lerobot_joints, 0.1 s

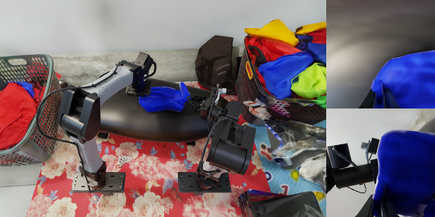R joints -23 81 14 69 -77 83, 287 -159 377, 59 81 1, 15 -10 -98, 9. L joints -26 103 81 -51 -8 -20, 371 54 306, 34 -2 -94, -9 -100 -2, 7. Camera -190 -48 1046, 54 0 -84, 0 -100 0
{"right_j1.pos": -23.2, "right_j2.pos": 80.6, "right_j3.pos": 14.4, "right_j4.pos": 69.0, "right_j5.pos": -77.1, "right_j6.pos": 82.6, "right_grip.pos": 9, "left_j1.pos": -26.4, "left_j2.pos": 102.7, "left_j3.pos": 81.5, "left_j4.pos": -50.5, "left_j5.pos": -7.8, "left_j6.pos": -19.8, "left_grip.pos": 8}

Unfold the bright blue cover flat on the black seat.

{"right_j1.pos": -20.8, "right_j2.pos": 72.9, "right_j3.pos": 17.7, "right_j4.pos": 41.4, "right_j5.pos": -74.3, "right_j6.pos": 64.8, "right_grip.pos": 0, "left_j1.pos": -22.9, "left_j2.pos": 101.4, "left_j3.pos": 80.7, "left_j4.pos": -50.5, "left_j5.pos": -6.3, "left_j6.pos": -15.7, "left_grip.pos": 0}
